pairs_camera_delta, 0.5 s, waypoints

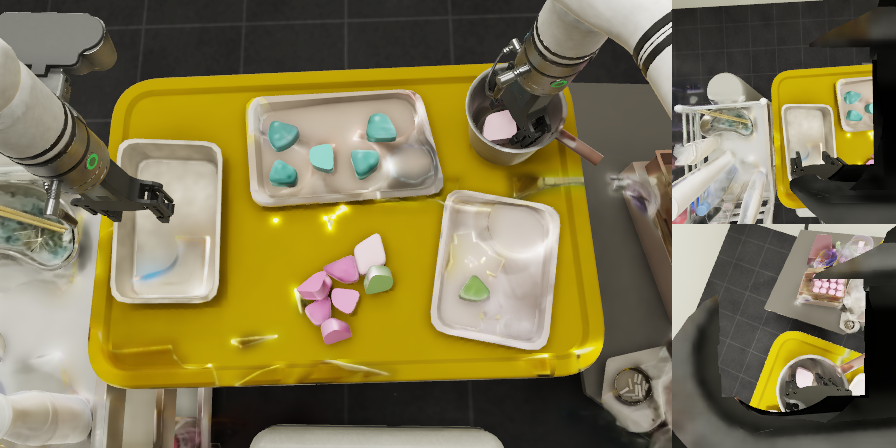R 206 -126 715, 5 17 98, 42 89 -18, 43. L -214 -14 652, 6 27 96, 100 2 -7, 47. Camera 700, -6 -27 -96

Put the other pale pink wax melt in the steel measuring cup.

R: position x=-6 y=-25 z=-87 rotation rx=+0.1 ry=-0.1 rz=+0.0 grip=+1 | L: grip=-1
